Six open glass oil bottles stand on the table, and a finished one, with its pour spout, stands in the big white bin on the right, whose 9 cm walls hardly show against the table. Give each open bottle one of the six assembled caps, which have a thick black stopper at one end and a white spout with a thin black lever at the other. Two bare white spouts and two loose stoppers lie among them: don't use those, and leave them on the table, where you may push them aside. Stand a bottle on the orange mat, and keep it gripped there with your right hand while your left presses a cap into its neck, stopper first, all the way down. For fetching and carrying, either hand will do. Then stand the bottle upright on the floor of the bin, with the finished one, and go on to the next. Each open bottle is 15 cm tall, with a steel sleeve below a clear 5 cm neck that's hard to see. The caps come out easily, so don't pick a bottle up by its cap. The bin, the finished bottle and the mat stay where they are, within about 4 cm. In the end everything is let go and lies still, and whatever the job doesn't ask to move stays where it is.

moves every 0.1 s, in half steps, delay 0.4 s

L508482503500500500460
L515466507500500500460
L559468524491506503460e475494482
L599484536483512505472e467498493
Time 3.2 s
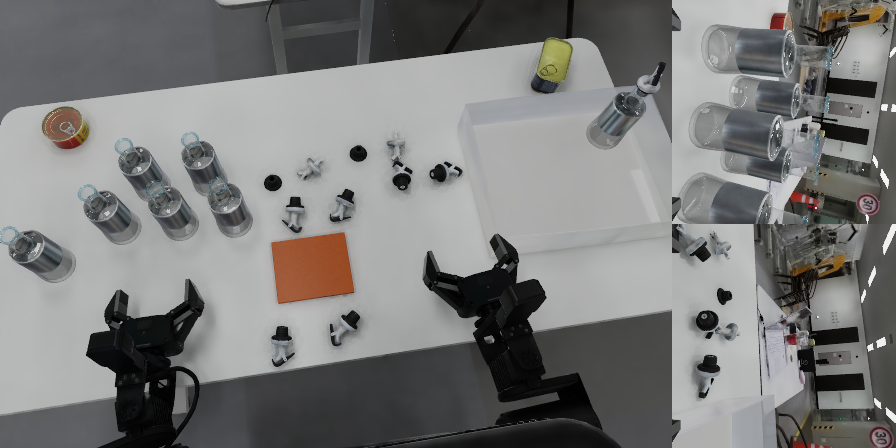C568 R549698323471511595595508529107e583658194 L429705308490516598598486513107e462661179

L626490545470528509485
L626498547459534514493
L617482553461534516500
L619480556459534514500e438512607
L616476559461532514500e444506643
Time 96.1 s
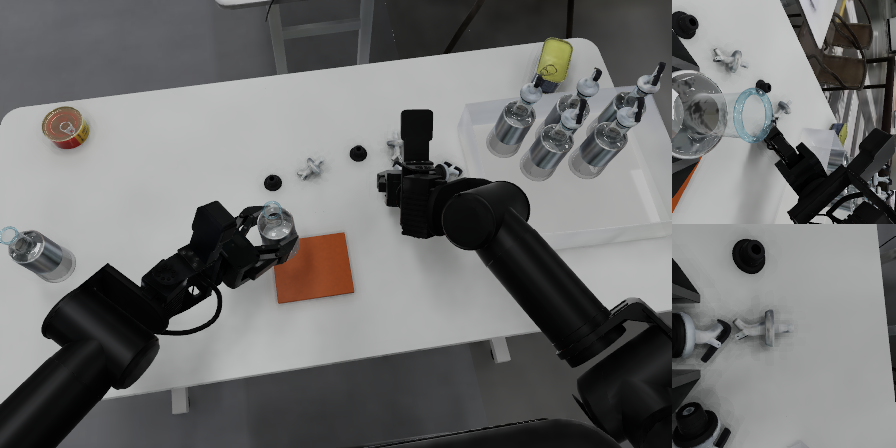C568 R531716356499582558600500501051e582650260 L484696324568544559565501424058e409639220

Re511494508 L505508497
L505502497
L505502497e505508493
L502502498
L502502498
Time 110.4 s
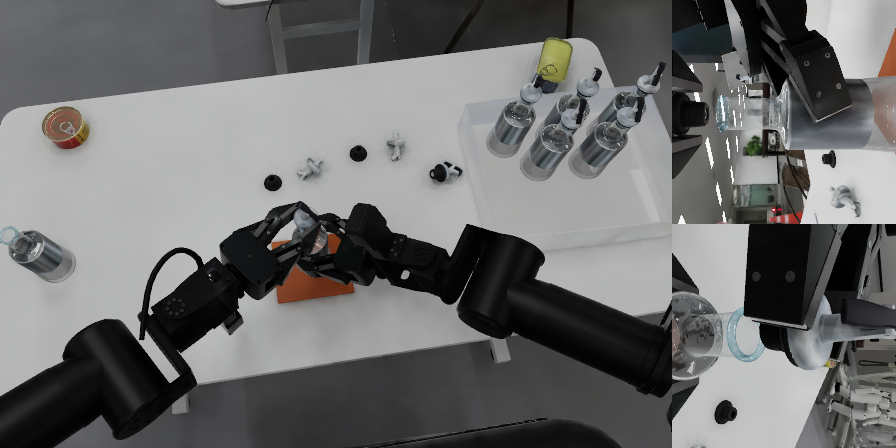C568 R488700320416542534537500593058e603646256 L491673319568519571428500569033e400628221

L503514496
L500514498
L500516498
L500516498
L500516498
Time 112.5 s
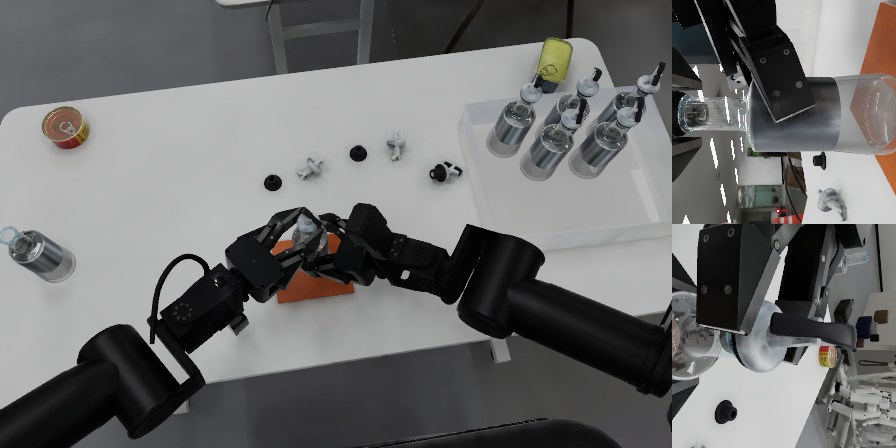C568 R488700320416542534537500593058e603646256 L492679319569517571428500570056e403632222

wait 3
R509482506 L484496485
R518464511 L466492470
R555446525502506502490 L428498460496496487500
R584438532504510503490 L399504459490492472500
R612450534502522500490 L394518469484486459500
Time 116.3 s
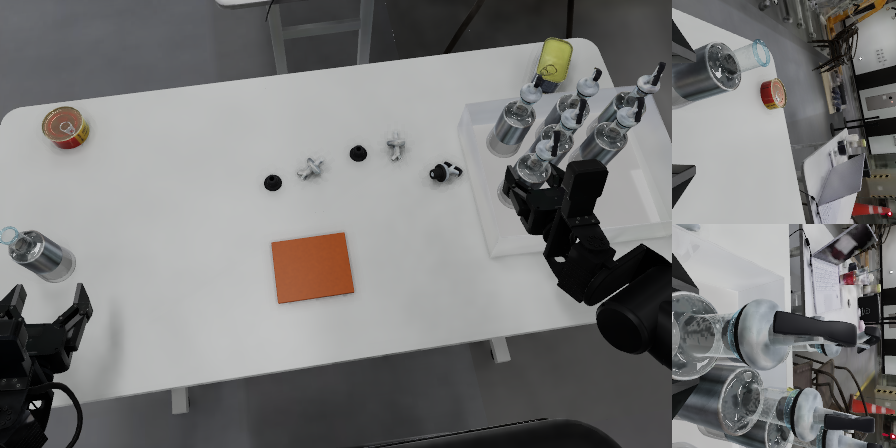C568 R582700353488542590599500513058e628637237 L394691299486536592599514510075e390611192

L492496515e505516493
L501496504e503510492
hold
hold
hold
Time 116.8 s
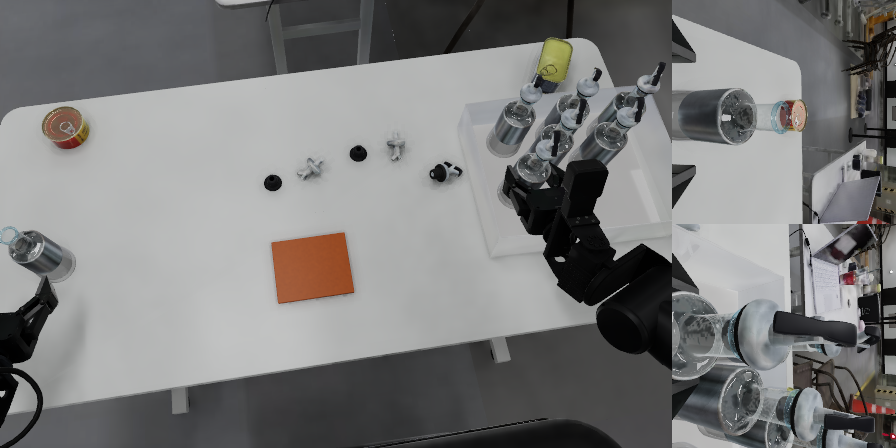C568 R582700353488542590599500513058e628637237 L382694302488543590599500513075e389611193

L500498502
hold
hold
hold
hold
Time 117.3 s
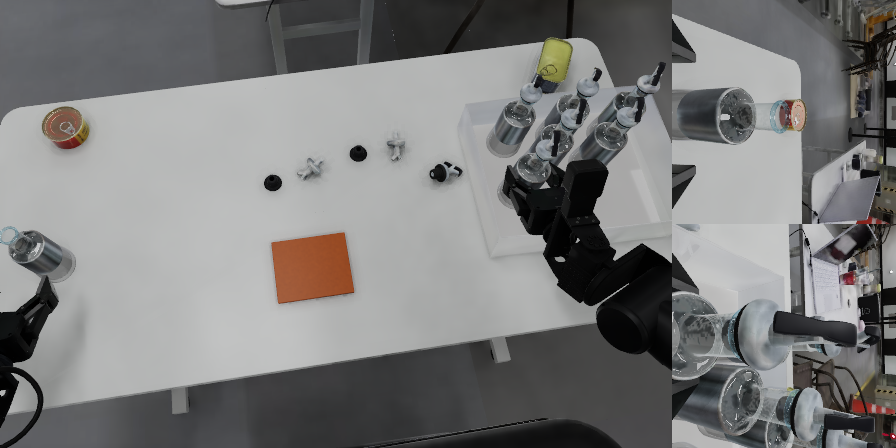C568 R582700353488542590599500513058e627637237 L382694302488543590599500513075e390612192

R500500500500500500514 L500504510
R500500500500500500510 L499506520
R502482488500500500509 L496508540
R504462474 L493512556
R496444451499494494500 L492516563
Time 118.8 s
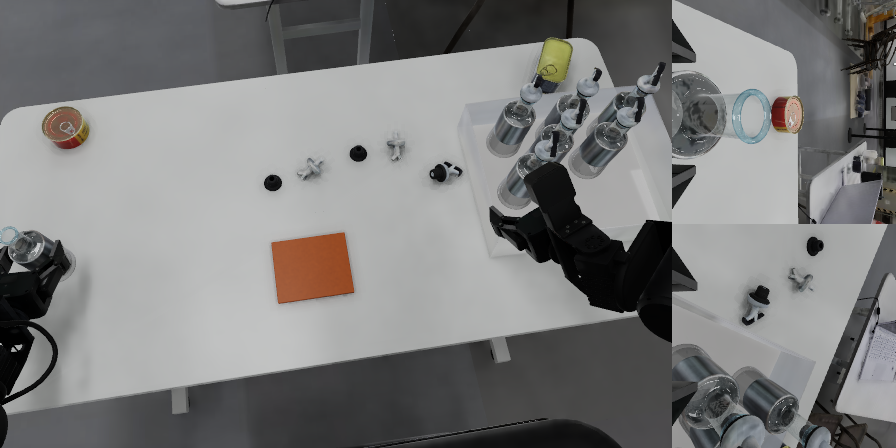C568 R570692335480568570582473550067e637619242 L380701318488543590599500513075e396627199

R459496540479460456500
R461498540479458456500
R463498543479458456500
R473502544479458454500
R473502544481456454500
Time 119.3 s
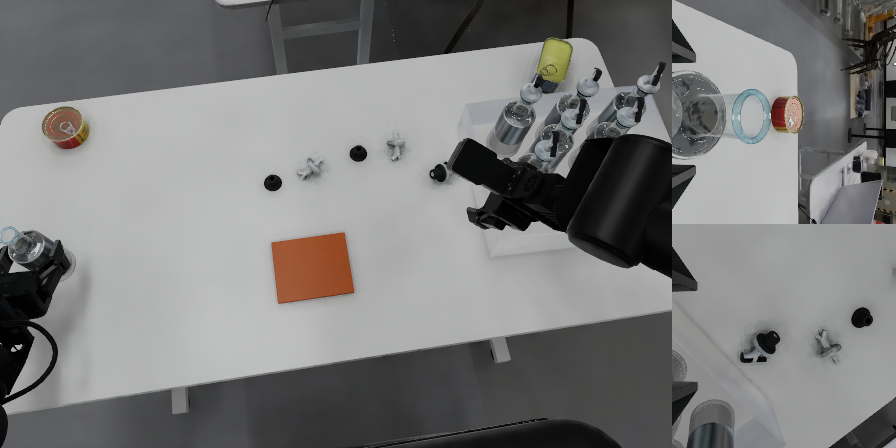C568 R560693339487589545543465583067e623620265 L380701318488543590599500513075e396627199

R477504545481458452500
R477506545479458452500
R474514550481460456500
R475522557484464461500
R491536541492480476500
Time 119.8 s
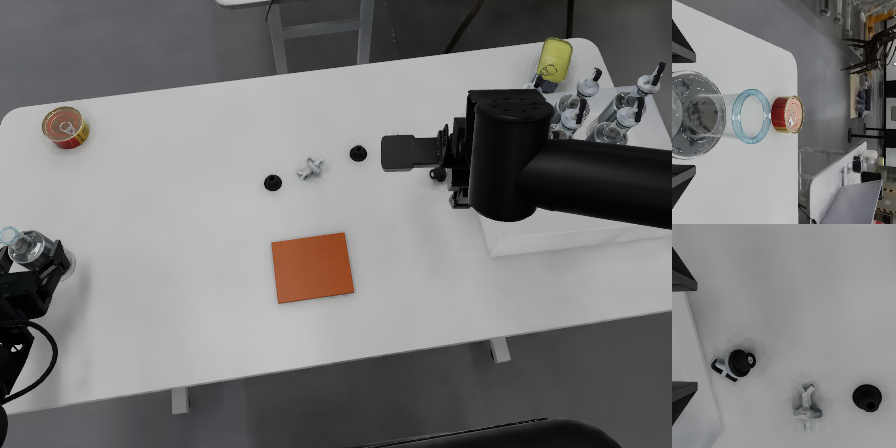C568 R549697347513597520491481598067e594606287 L380701318488543590599500513075e396627199

R506544525498492489500
R515532508
R504512501
hold
hold
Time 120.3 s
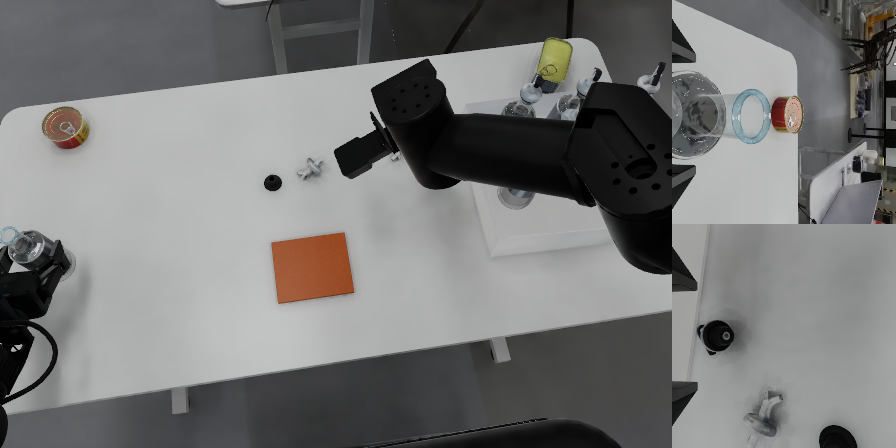C568 R545703357534593514464499593067e569605292 L380701318488543590599500513075e396627199

hold
R502508500500500500482 L500500500502500502460
R506514501500500500482 L500500500502500502460
R512528502500500500488 L500500500500498500460
R515538505 L500500500500498500460
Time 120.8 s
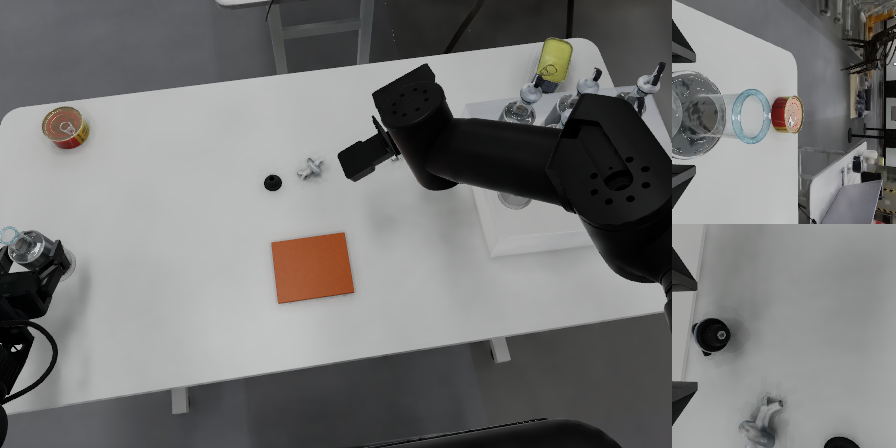C568 R545705357535593514464500593067e567608291 L380701318488543590599500513075e396627199

R516542503 L509482493500500500460
R515542505 L516464486500500500460
R513534504 L558462491500506500490
R510524502e494530487 L600470498502510500490
R504512501e501520492 L632484501502524500490
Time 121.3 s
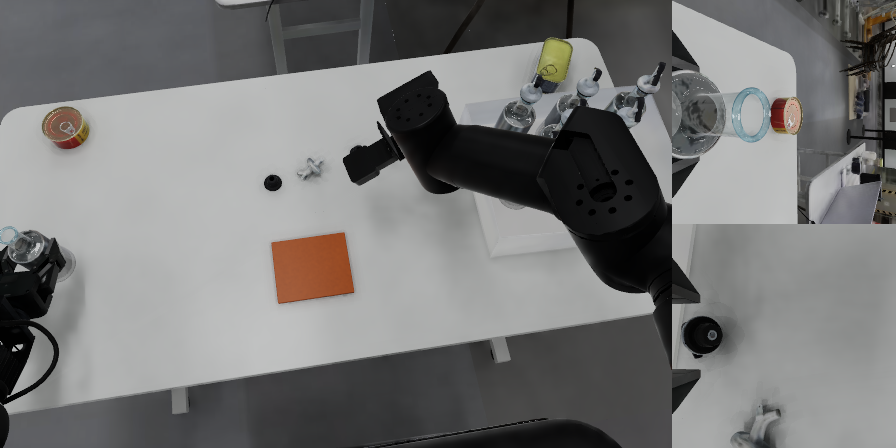C568 R548712358535593513464500593050e565613289 L381700317487543590599500514058e396626199

R499508494 L637494502500536500490
L635496506500542500490
L636490512502544498490
L638490512502544498490
L636490514502542498490e520534515
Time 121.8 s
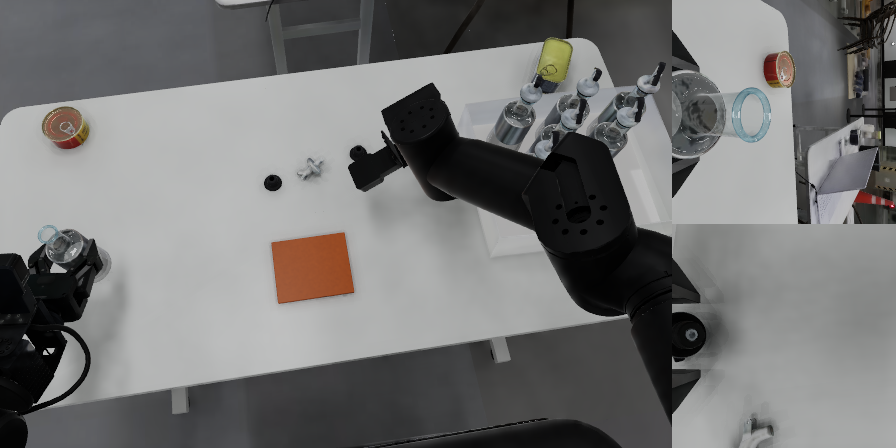C568 R550717359535593514464500593050e563619286 L405695316501543590600501498058e394623197

L637490514502544498490e523540520
L637488516504544499490
L635486516504544499490
L637488514502542498490
L635490516502540498490
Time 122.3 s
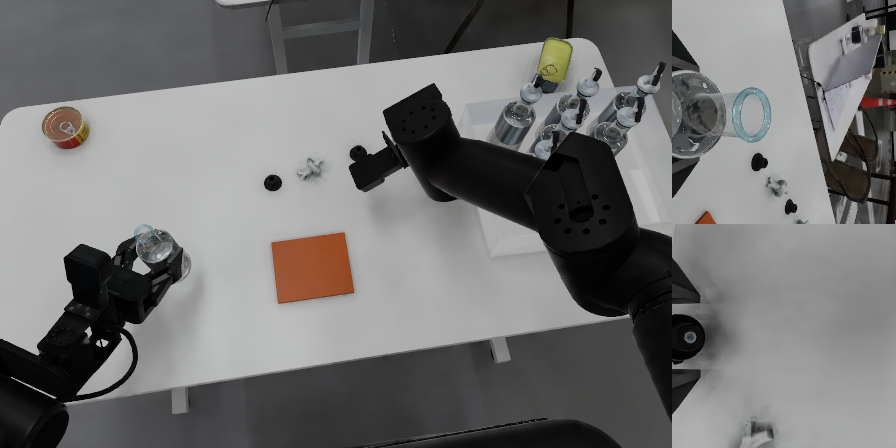C568 R550717359535593513464500593050e563619286 L440696317537544581591500458058e397628201

Re505510497 L637488516502540498490
Re505510495 L631494517502530498490
R497508493 L623496516504520499490e556546544
L586514510502510498490e549540524
L547526508
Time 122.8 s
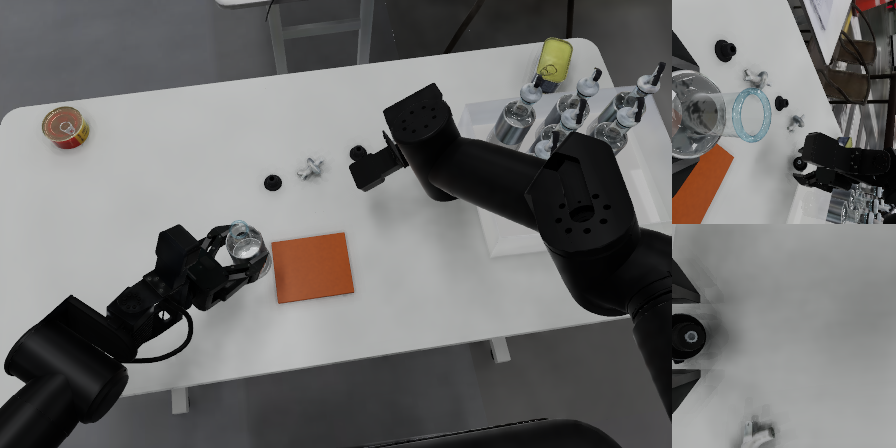C568 R550716359535593514464500593050e564619286 L471696318564544563571499429058e404637210

L513522504
L508504501
L500504498
L500504498
hold
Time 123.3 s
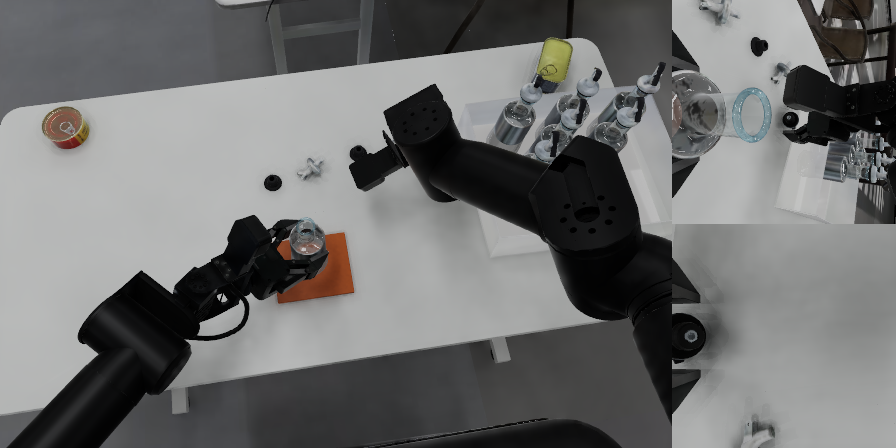C568 R550717359535593514464500593050e564620286 L493699320571543555561500421058e414645218

hold
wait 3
R500500500500498500460
R500500500500498500460
R500498502500500500461
R500498502500500500467
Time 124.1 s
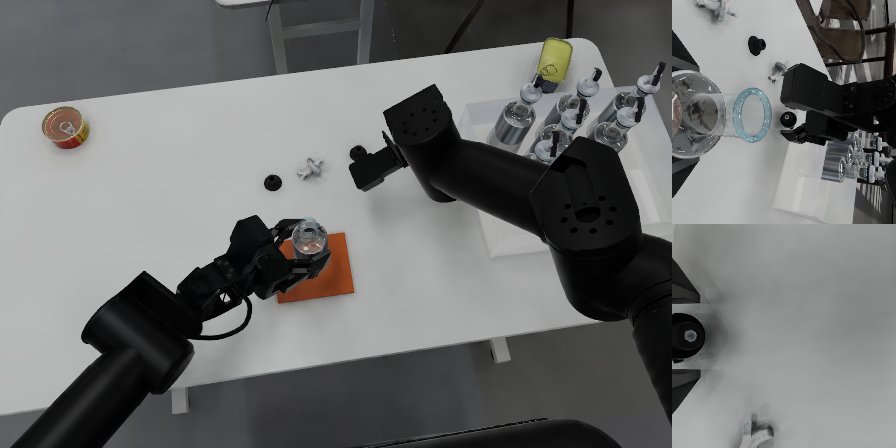C568 R550717359535593514464500593050e564620286 L493700321571543556561500421058e415645218

R498500500500500500467
R496500499500500500467
hold
hold
R499480496
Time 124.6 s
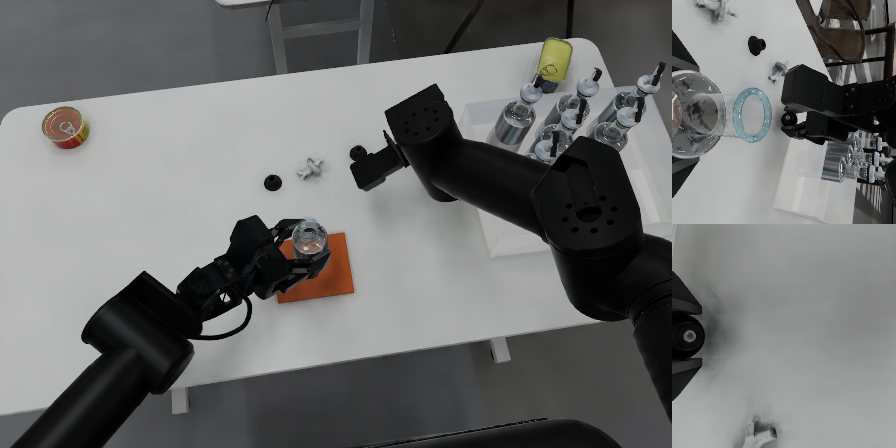C568 R550717359535593514464500593034e564620286 L493700321571543556561500421058e415645218

R493460493
R471452469500492500490
R451456441502486500490
R436476421500464500490
R436490419500448500490
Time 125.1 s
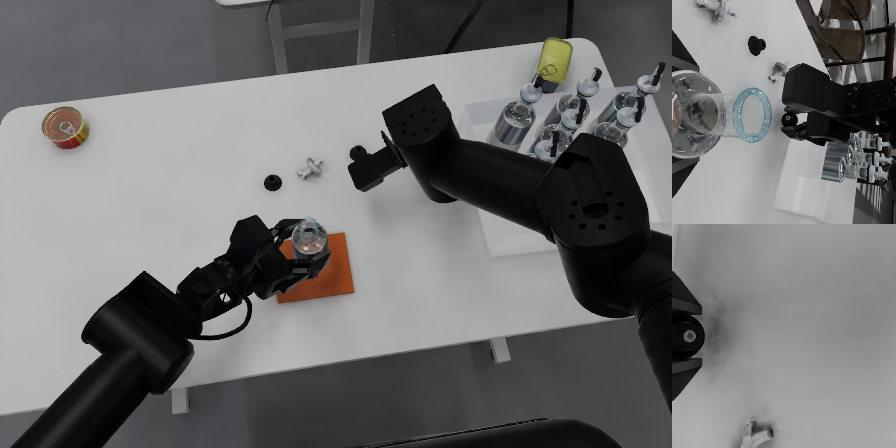C568 R549714358535593513465500593034e566618287 L493700321571543556561500421058e415645218

R447500425500440500490e544488501
R454500432500438500490e540490500
R459504430498440500490
R456504434498440500490
R456502436500440500490
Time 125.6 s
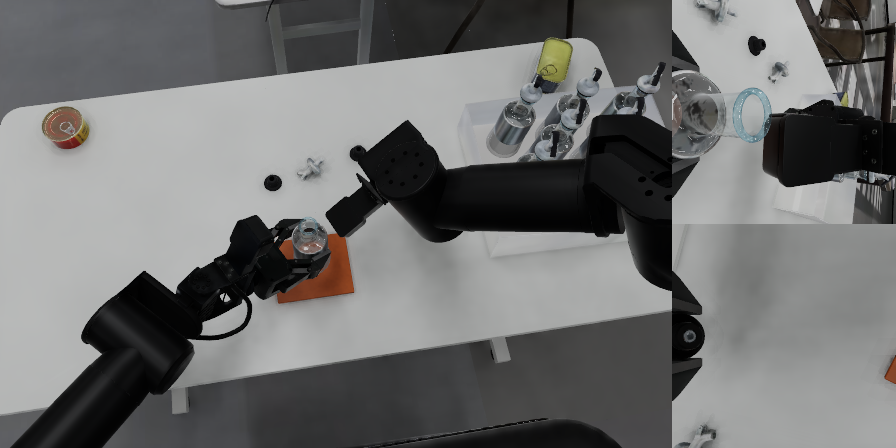C568 R534707340528592525435499576034e578609291 L493700321571543556561500421058e415645218

R457502438500440500490
R458504434500438498490
R458504436500438498490
R456506432500438500490
R458504434500440500490e495492503
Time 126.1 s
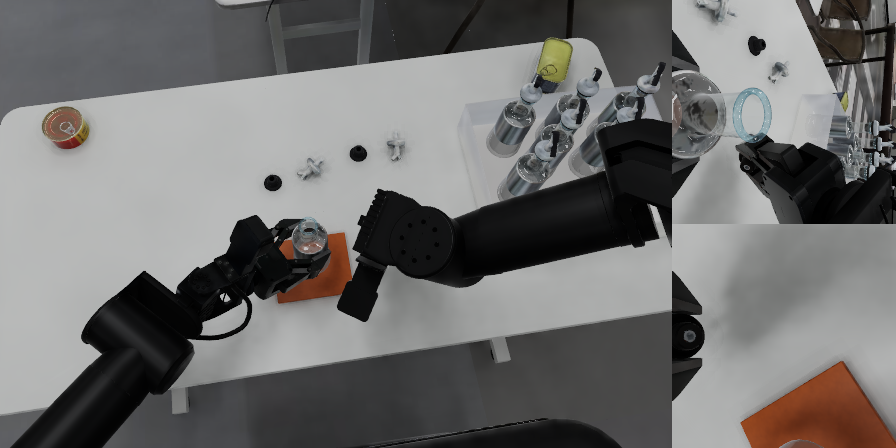C568 R523708323511593535405500531034e583605291 L493700321571543556561500421058e415645218

R453502438500440498490e488494502
R444502444498440500490
R438500445500438500490
R441498452502440500490
R438500445500440500490e462500500
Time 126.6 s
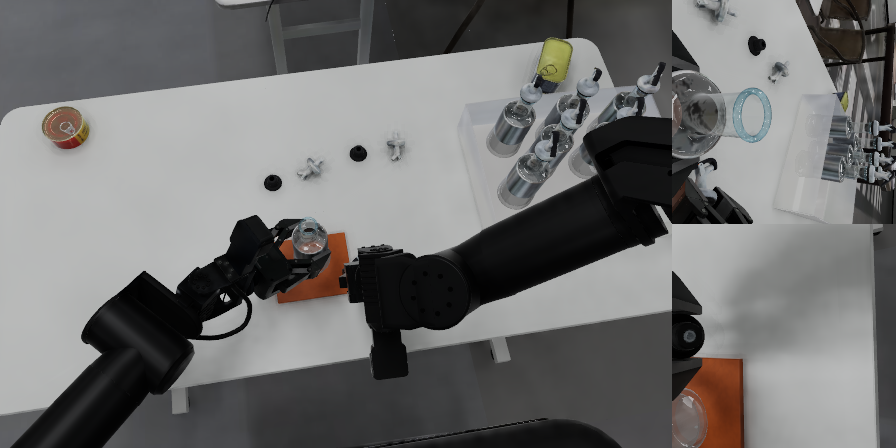C568 R512709308493593537402500481034e581601292 L493700321571543556561500421058e415645218

R434502445502440498490e460510498
R423510435500456500490
R418516430500470502490
R445528451500484502490e470556485
R474540475498494500490e499568484
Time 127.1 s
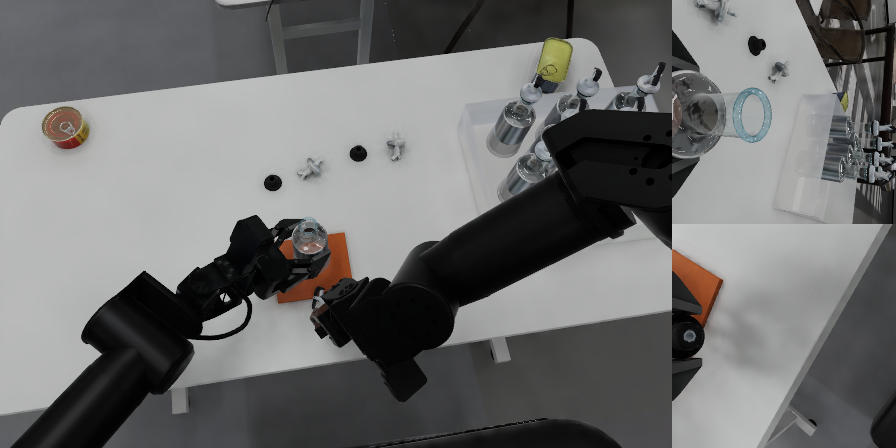C568 R496710292474593527431501428034e571600293 L493700321571543556561500421058e415645218

R493530491
R495510495
hold
hold
hold
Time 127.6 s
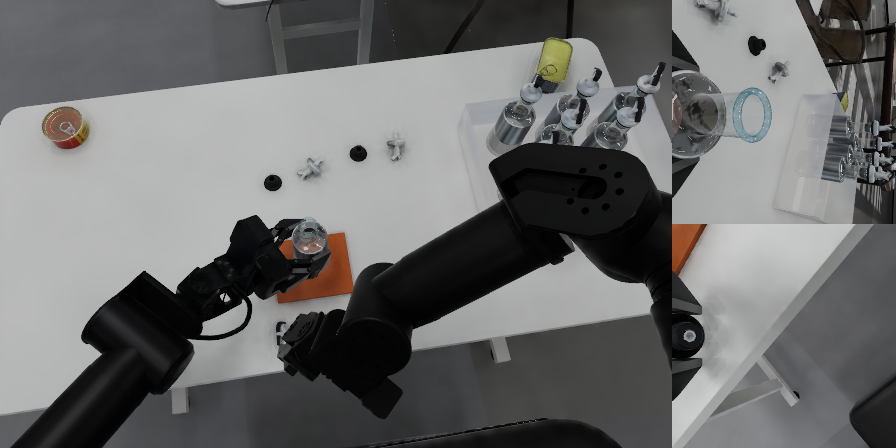C568 R485716282471593522441501419034e564608290 L493700321571543556561500421058e415645218

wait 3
R500500500500500502540 L500502498500500500514
R500500498500500502540 L500502498500500500510
R502500498500500500538 L500502498500500500509
R500500500500500500518 L499496504
R500500500500500500505 L499496504
L499496504
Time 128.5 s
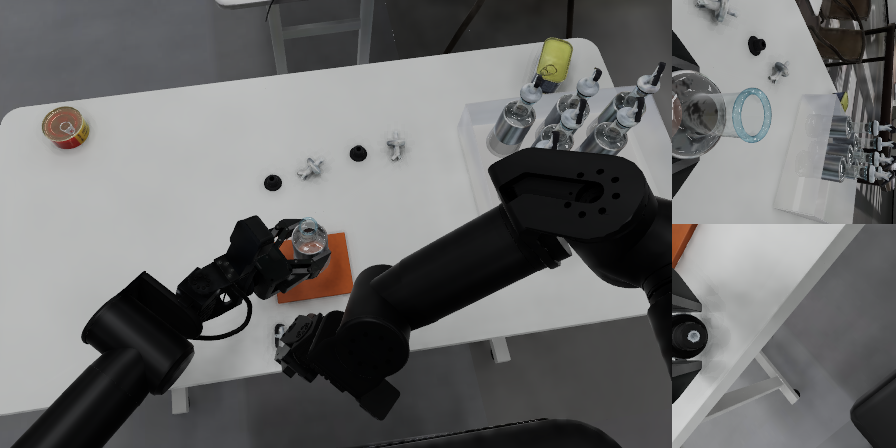C568 R484716282470593522441500419058e564610290 L493700320571543555561500421065e415646218

L500496502
hold
R507482497 L487490492
R513462494 L475484482
R526448504489514506500 L452476458499508504500
R535444512478528513500e599502502 L439472439499514506500
R533458520470540520500e611520492 L448484445500532514500
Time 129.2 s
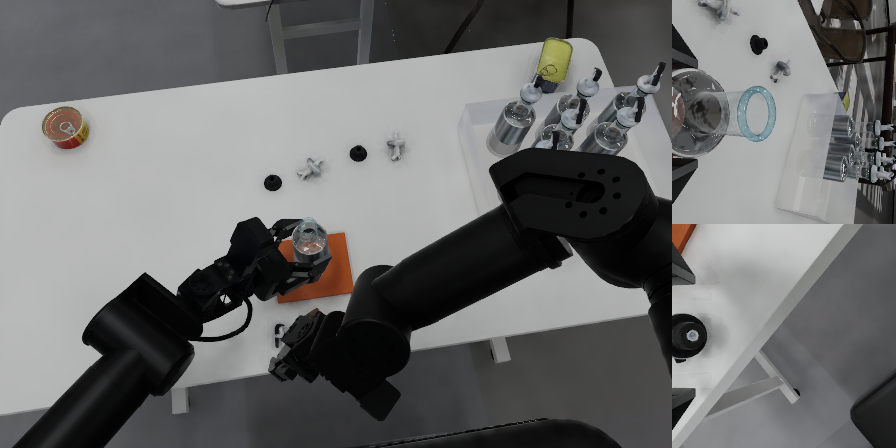C568 R485715281470593522441500419076e567609290 L493699320571543556561500421067e413644217

R524474512462546522500 L469502452499550520500
R520482511462546522500 L481506467500554522500
R518482515462546522500 L482508471502554523500
R520486513462546520500 L487510467500554522500
R522486516462548520500 L489510470500554522500
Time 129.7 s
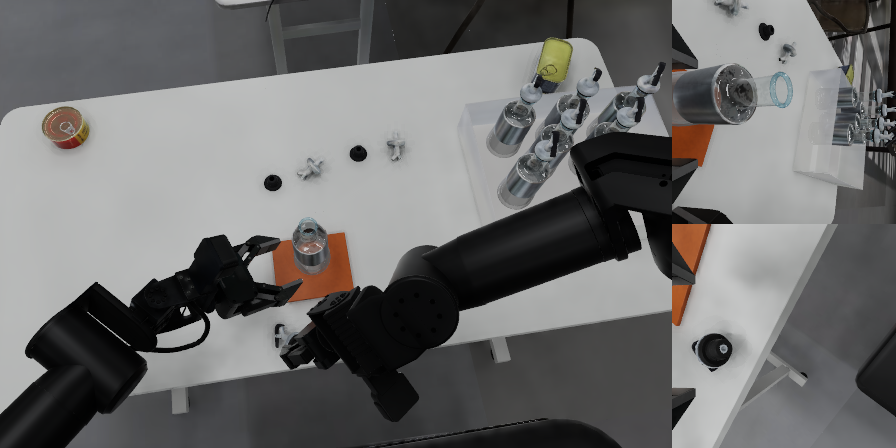C568 R492705283463592510424476439076e584609290 L483695307579549537540504409067e405636214

R520486513462546522500 L491508470500554522500
R520486515462546522500 L491508470500554522500
R522486516462546520500e560528457 L491510470501554520500e524504542
R522486516464546521500e556528456 L491512470501554520500e527506543
R520488513462548522500 L499518471501550518500
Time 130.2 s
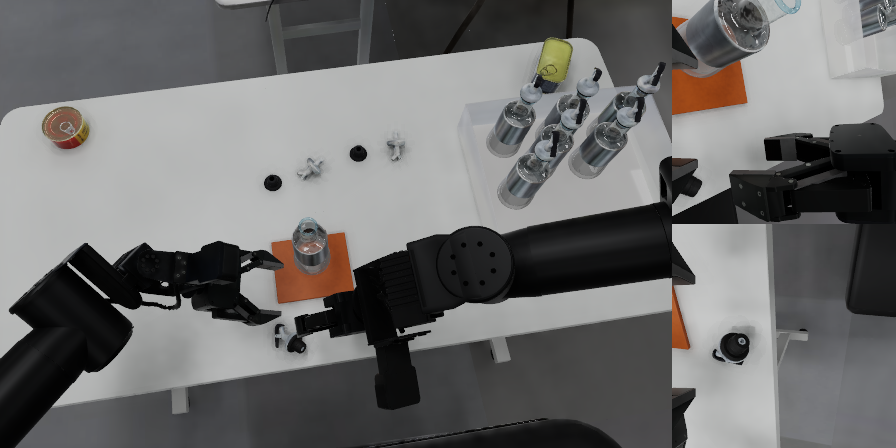C568 R496700286447585498416447488076e602613283 L479699297575566497489507401067e406633224

R520486511462546520500 L504522472501546518500
R520488515462546520500 L514528476500528512500
R513486520462546520500 L521530483499512504500
R510492524462546520500 L512520488
R510492526464546521500 L505508493
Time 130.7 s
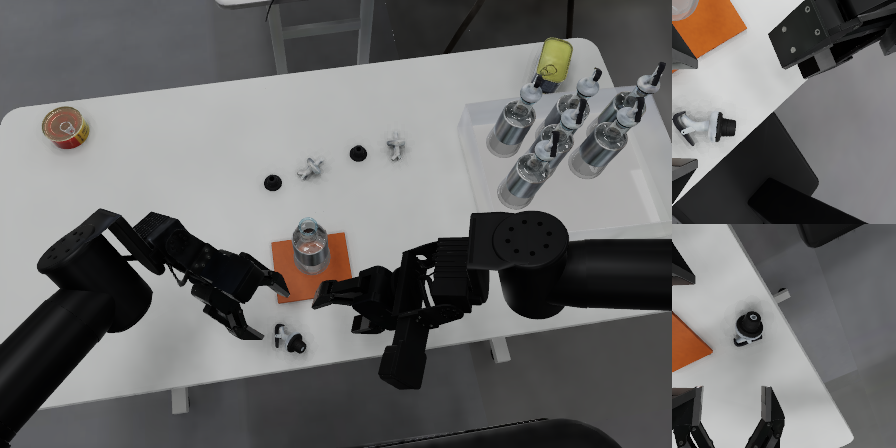C568 R500697290432573496431437536076e614618275 L477702289555577468448502415067e411634233

R514496529464546521500
R512496528462544520500
R512496526462544520500
R512494528464546521500e514522466
R512496526462546520500e512524465
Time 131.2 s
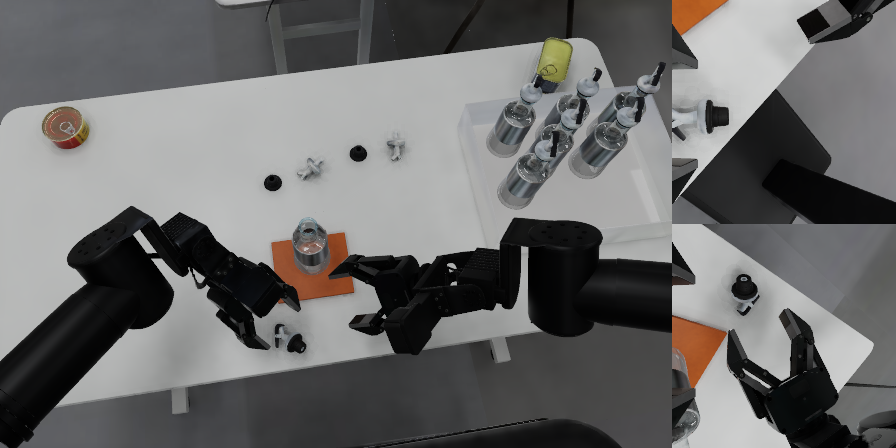C568 R503693296418556506472450582076e621622266 L480707286549579463440500420067e414635236

R510496526462546520500
R511496530465542519500
R513494534467538517500
R506496537480526511500
R498500536489514506500
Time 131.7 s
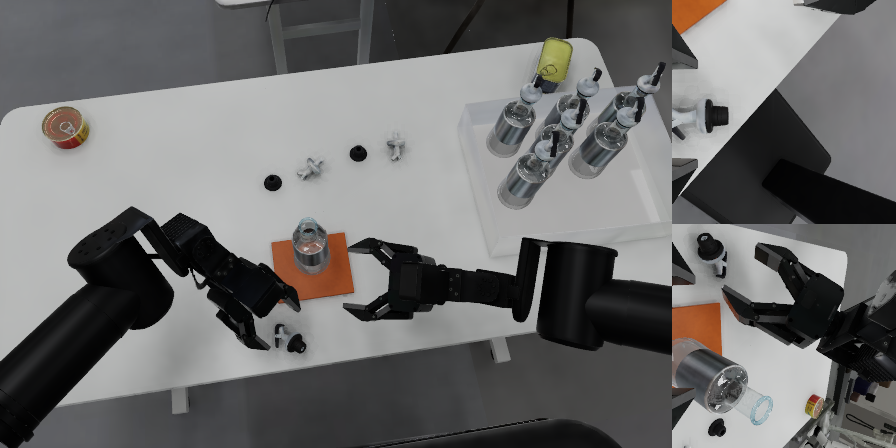C568 R505691303414546522512477597076e624626260 L480707286549579463440500420067e414635236

R494500521495506503500
R499500508
hold
hold
R493504505 L501506496500500500484
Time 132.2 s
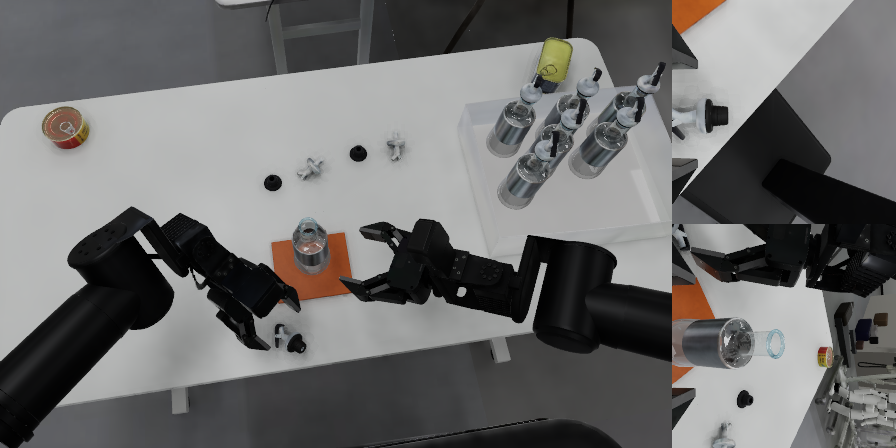C568 R506690311416542533537500593076e623629258 L480707286549579463440500420067e414635236

R487506508 L503512494500500500484
R471514516 L508522487500500500489
R462520522 L515530484500498500500
R449524524 L519534483
R445528526 L519534483
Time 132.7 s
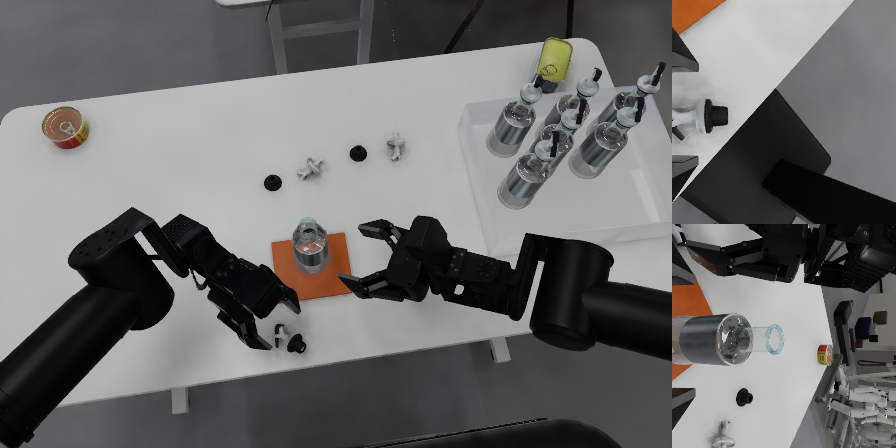C568 R504691312416542534537500593076e620630259 L480708285549579463440500420054e415636236

R448524522 L514524486
R454522519 L510516489
R467516515 L507508497
R476510510 L504504499
R491504507
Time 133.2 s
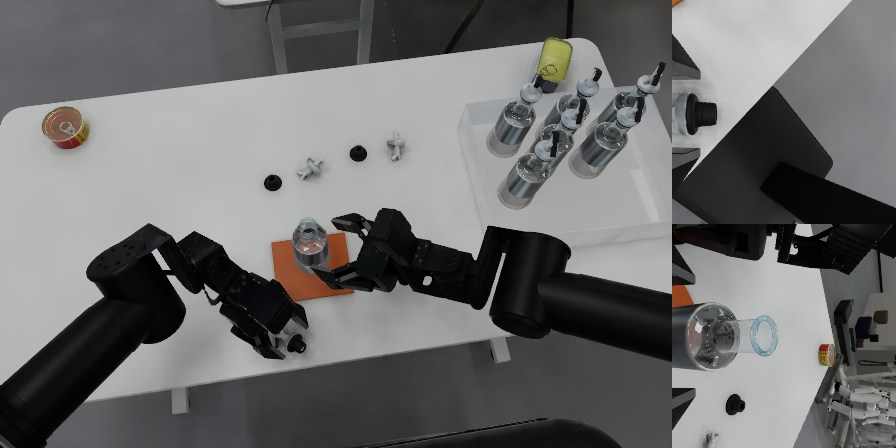C568 R493697317416542534537500593076e611636263 L484715282549579464441500419052e416638235

R497500504
R500500502
hold
hold
hold
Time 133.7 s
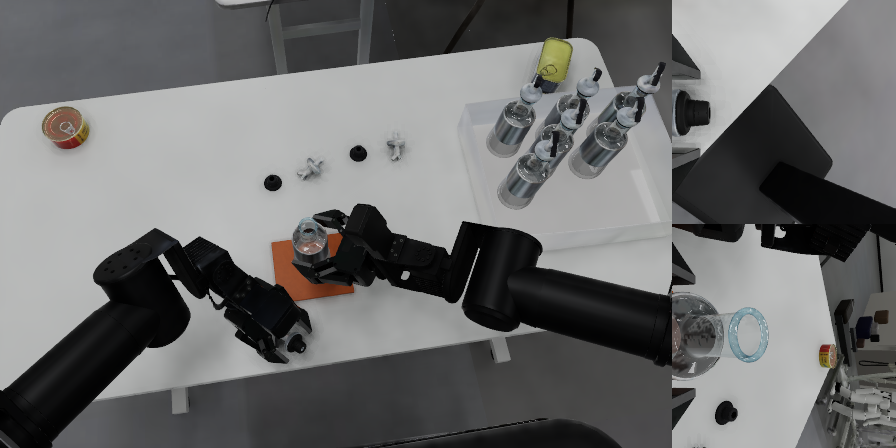C568 R488700320416542534537500593076e604639264 L485716281549579464441500419052e417639235

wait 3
R500500500500500500460 L500500500500498500460
R500500500500500500460 L500500500500498500460
R500500500500500500460 L498498500500500500460
R500500500500500500460 L498498502500500500467
R500500500500500500460 L498498502500500500467
R500500500500500500460 L498498502500500500467
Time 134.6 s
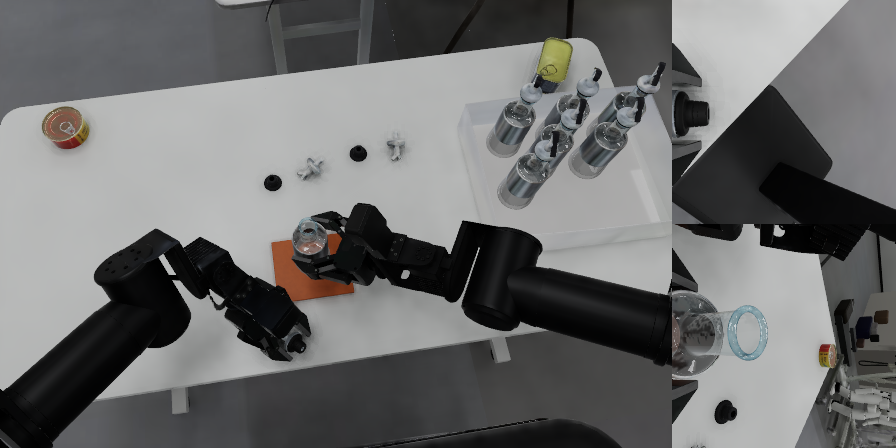C568 R488700320416542534537500593058e604639265 L485716281550579464441500419033e417639235

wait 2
L500480502
L500460502
L500438514518508501490
L500426522534518503490
L502436527546524503490
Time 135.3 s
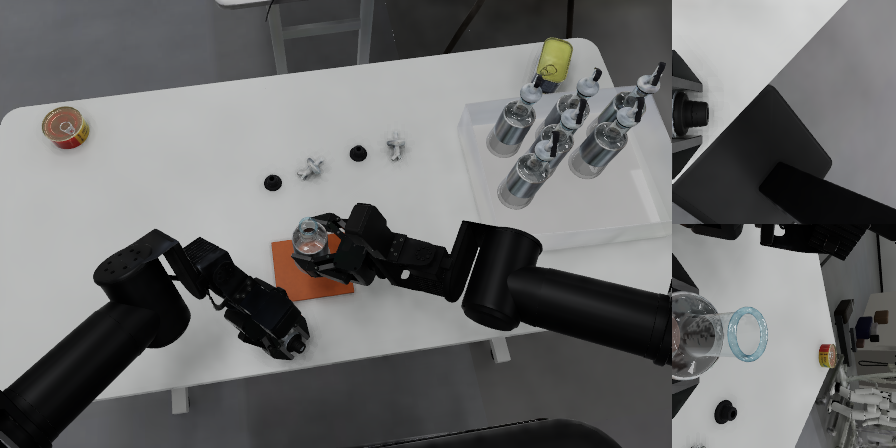C568 R488700320416542534537500593058e604639265 L485716281550579463441499419034e416638235

L502454527554528503490
L500464522554530505490
L500466524554530505490
L502466527554530505490
L500466524552530504490
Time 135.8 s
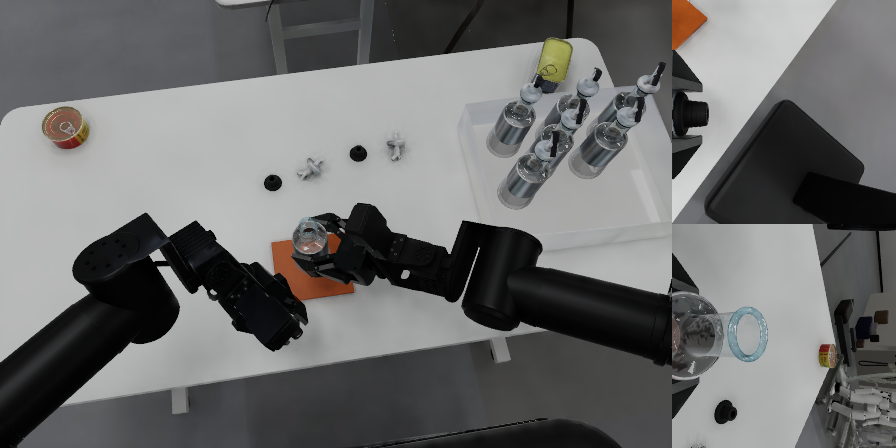C568 R488700320416542534537500593058e604639265 L484701286543589483429521433034e409632232

L502466525552530502490
L502468527554530505490e484492475
L502468525554530505490e484494473
L505470521552530502490
L505472521550530504490
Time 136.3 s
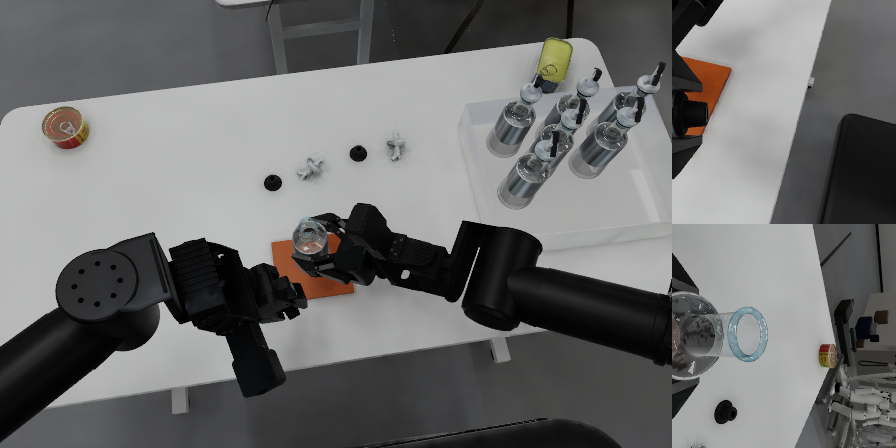C568 R488700320416542534537500593058e604639265 L484693294538591517414542471034e403627228

L509474520550530504490
L511474520552530504490
L509474518552528504490
L512474516550530504490
L512476516550530504490
